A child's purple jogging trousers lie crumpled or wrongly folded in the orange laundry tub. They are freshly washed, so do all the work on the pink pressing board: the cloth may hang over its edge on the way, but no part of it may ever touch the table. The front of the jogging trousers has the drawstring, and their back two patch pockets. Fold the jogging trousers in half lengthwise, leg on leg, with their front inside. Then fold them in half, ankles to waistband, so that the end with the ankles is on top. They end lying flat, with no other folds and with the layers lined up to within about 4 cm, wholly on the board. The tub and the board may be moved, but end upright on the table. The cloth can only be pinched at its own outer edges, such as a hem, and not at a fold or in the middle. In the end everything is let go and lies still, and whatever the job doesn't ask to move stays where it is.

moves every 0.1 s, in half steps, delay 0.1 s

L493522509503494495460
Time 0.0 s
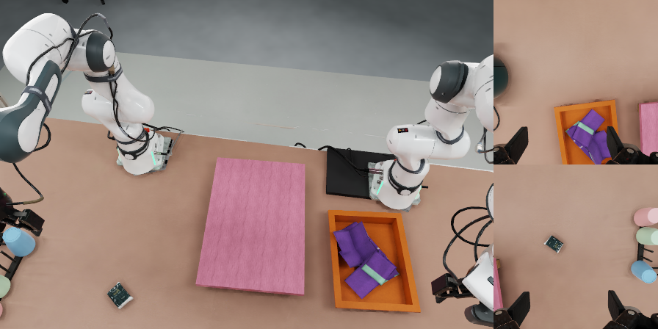C555 R366712349500600503401500514090e383665461 L613713306498600496402499519089e643664423

L485544519505486491460
L471590537509472482460
L460626553514462471462
L451654562515454465477
L448668567514450461487
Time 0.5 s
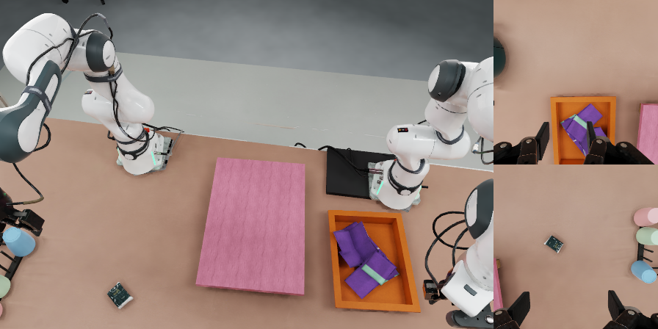C555 R366712349500600503401500514090e383665461 L609725312505600504400505505040e641664423

L448672567514448461500
L454672564514448459500
L455670562514446461500
L455670558514446459500
L455668560516446459500
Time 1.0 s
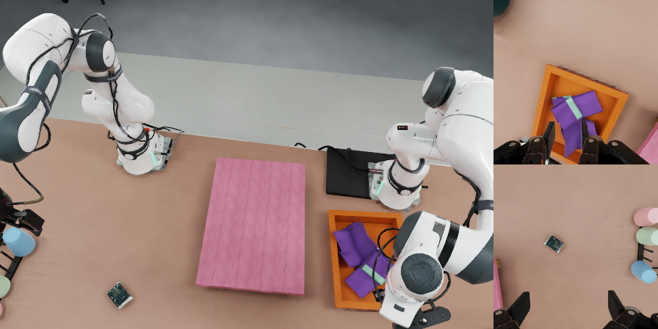C555 R366712349500600503401500514090e383665461 L598758327523595522408529474034e636667415

L457668560516448459500
L479666568516452461500
L498662573514454463500
L524642571511462468500
L541624568508468474500
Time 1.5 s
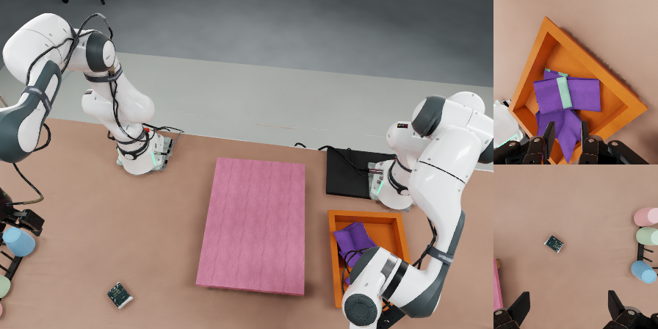C555 R366712349500600503401500514090e383665461 L591791342533584543429552452034e628677399

L545592556503476481500
L540568546502482488500
L525534528499488492500
L511512517497492496500
L501500508496494499500
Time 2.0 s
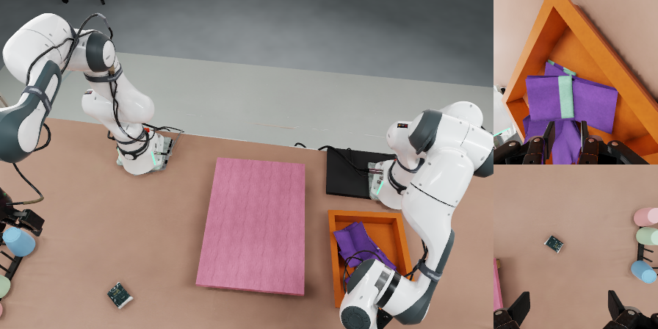C555 R366712349500600503401500514090e383665461 L598808351536578551442562447034e627681393

L497496505
L499496504
L499496504
L499494504
L499494506
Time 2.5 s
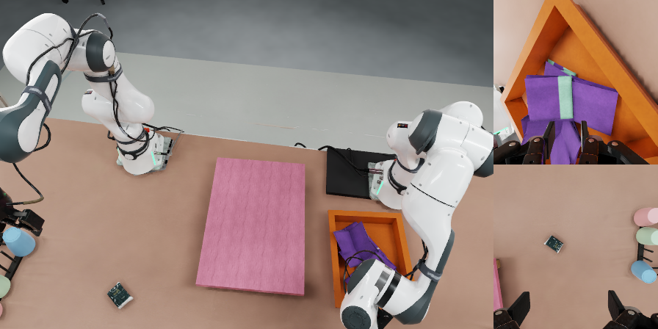C555 R366712349500600503401500514090e383665461 L598808351536578551443562446034e627681394

L501494506
L501496504
hold
hold
hold
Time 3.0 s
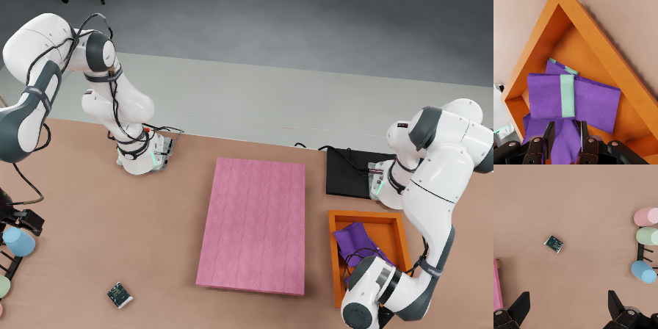C555 R366712349500600503401500514090e383665461 L598807352535579550443561445034e627680395

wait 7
L503512504
L508522509
L515540520
L523554527
L527560532
L532562533
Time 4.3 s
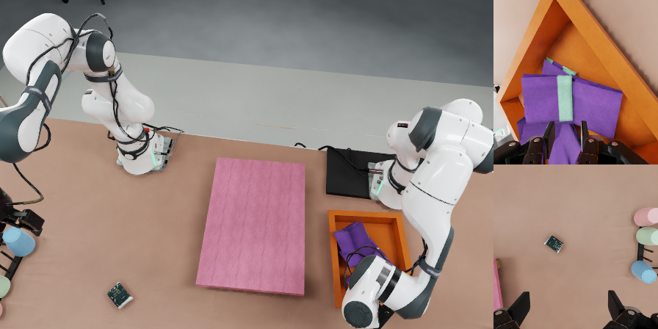C555 R366712349500600503401500514090e383665461 L599812354535579550443561444034e627680395

L529554528
L526546524
L521534517
L518526511
L515516504
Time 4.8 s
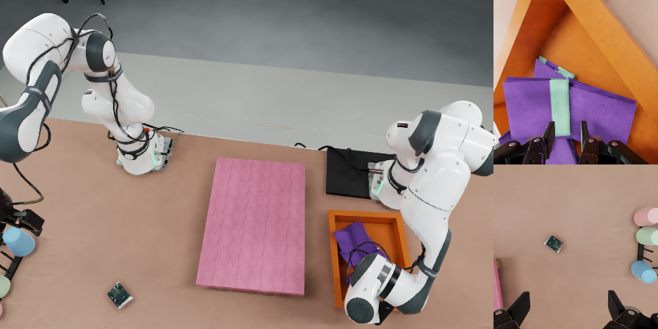C555 R366712349500600503401500514090e383665461 L603821360534579552443561445034e627681394

L512510500
L510506496
L510504496
L509504494
L510504496
L510502496
L509502494
L507502495
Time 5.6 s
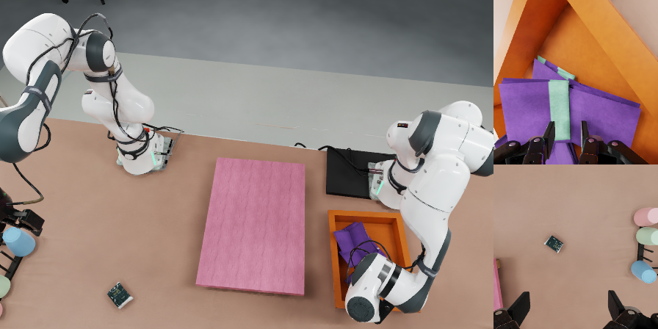C555 R366712349500600503401500514090e383665461 L604823360534579551443561445034e627681393

L504502497
hold
hold
hold
hold
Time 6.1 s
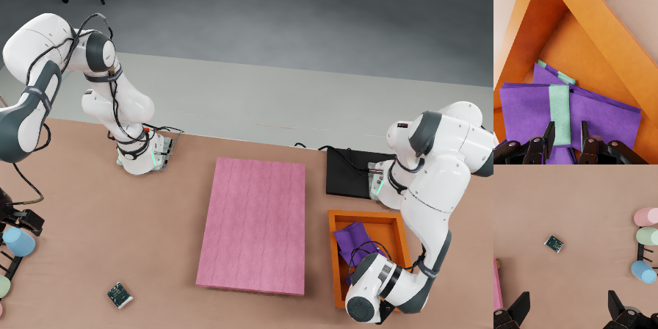C555 R366712349500600503401500514090e383665461 L605823360535579551443561445034e627682393

L498498500500500500466
L500498498500500500466
L500500498500500500468
L502500498500500500483
L500500500
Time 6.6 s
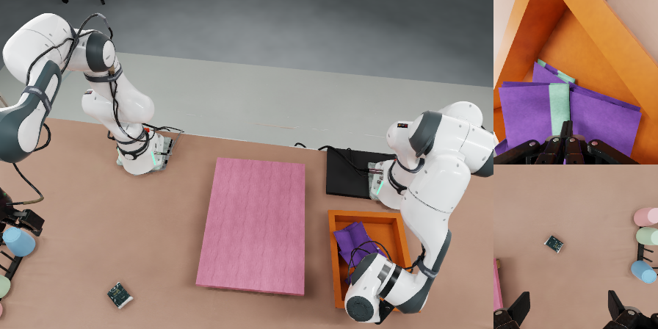C555 R366712349500600503401500514090e383665461 L605823360535579551443561445001e627682393

hold
hold
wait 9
L500500500500500500530
L500500500500500500530
L500500500500500500528
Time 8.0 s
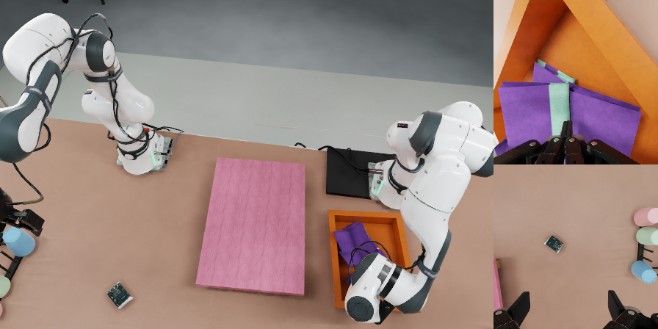C555 R366712349500600503401500514090e383665461 L605823360535579551443561445007e627682393

L500500500500500500516
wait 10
L500500502
L503502504
L503506506
L506508509
L506508509
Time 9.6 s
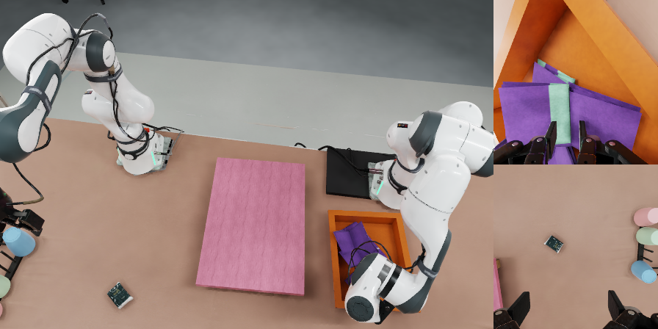C555 R366712349500600503401500514090e383665461 L605823360535579551443561445029e627682393

L506508509
L505506507
L505504505
L505502503
hold
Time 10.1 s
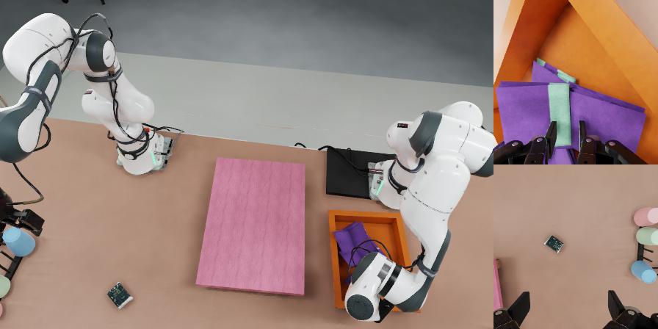C555 R366712349500600503401500514090e383665461 L605824361535579551443561445029e627682393

hold
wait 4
L502498500500500500470
L502498498500500500470
L502498498500500500471
L502498498500500500487
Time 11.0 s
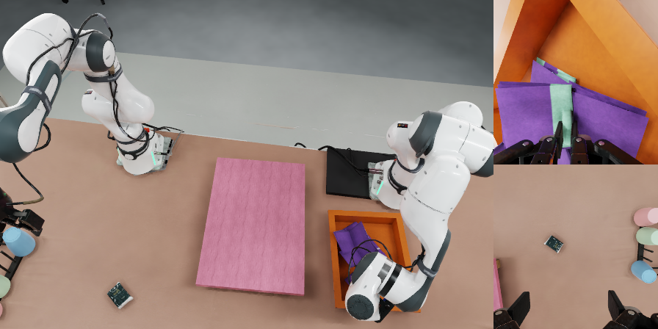C555 R366712349500600503401500514090e383665461 L606824362535579551443561445012e627682393

L500498500500502500488
L500498500500502500488
L500498500500502500488
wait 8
R500500500500500500480 L495488497
R500500500500500500480 L493476493
R500500500500500500482 L490452485
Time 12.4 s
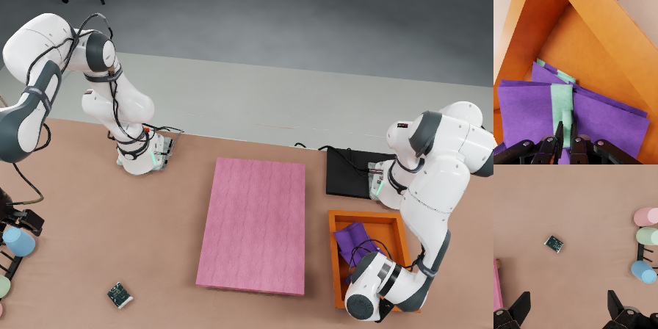C555 R366712349500600503401500514081e383665461 L606824361536579550443561445011e627681394

L485430480
R509498505498498498500 L485402484498498502490
R517496507496496499500 L484384490496496503490
R539492518491492495500 L490362516489492508490
R559490527487488494500 L496348539484486513490
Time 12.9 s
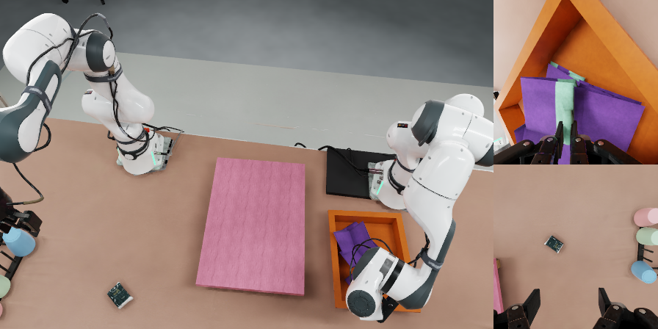C555 R366712349500600502401500513070e384665462 L604812358537580547443559443011e629676401

R575486541483484493500 L504338560480484515490
R581484552483482493500 L512334575478482516490
R582484558480482491500 L516334574477482518490
R580486558480482491500 L513336569477482518490
R580490558480480491500 L509332557471480521490
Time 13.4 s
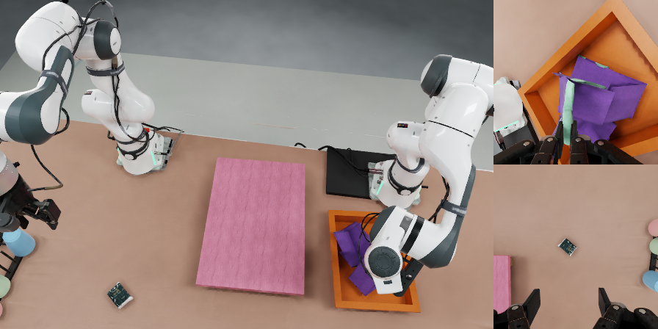C555 R378710352504600494400504505070e386663472 L605783364529588537444547431011e638664428

R582492558478480489500 L505326546465476524490
R584492557478478489500 L501320530460474527490
R586490557476478490500 L499314520456470527490
R586490557476478490500 L496310513456470529490
R586488557476478490500 L493310509456470529490
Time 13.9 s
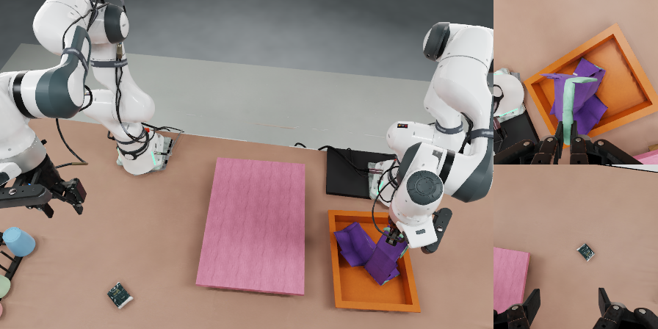C555 R393707359511598483401509492070e389662487 L607750368515598514448520417011e649664463

R584488557476478490500 L490310504456470531490
R584488557476478490500 L486306498458470531490
R584488557476478490500 L485304496458472531490
R584490557476478490500 L483302495460472529490
R584490555476478490500 L483302495460474529490
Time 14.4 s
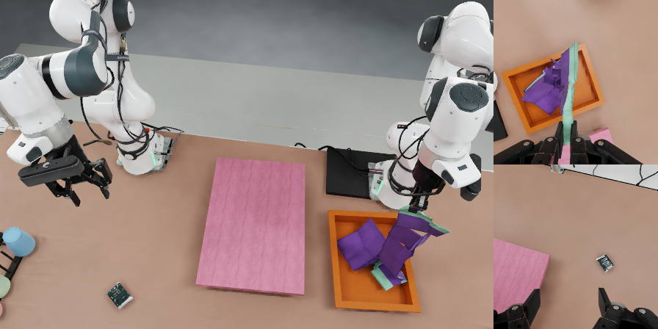C555 R409704366519594472403513478070e390664502 L607715367501599483462484409011e654673485

R584488555476478490500 L483302495460474529490
R582488556476478490500 L483302493460474529490
R582488554476478490500 L482302491458474531490
R582488554474478488500 L480302487458476529490
R582488554474480488500 L479302483456476529490
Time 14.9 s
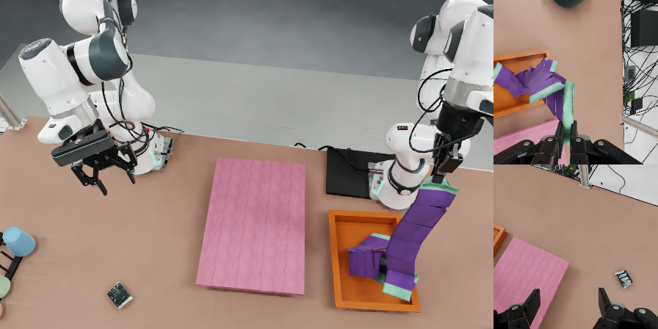C555 R425701373528589464408514463070e389667514 L608679366492588454480453414011e653678493

R580488556476480490500 L477302483456476529490
R580486556476480490500 L477300481456476529490
R584484557474478490500 L465302481454476530490
R588482557474476488500 L452304481450474530490
R602482565471474486500 L426330479456478527490
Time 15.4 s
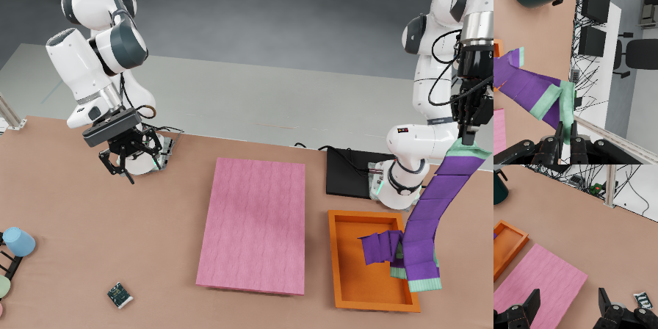C555 R441698380538581456414514450070e385671523 L606643365489568427501427432011e647679495

R613480571470472487500 L406356481463482524490
R624478577468472487500 L385392478477486518490
R631476582468472487500 L372412474484490515490
R629474583470472487500 L359432468490494514490
R626474579470474487500 L352442463490496514490
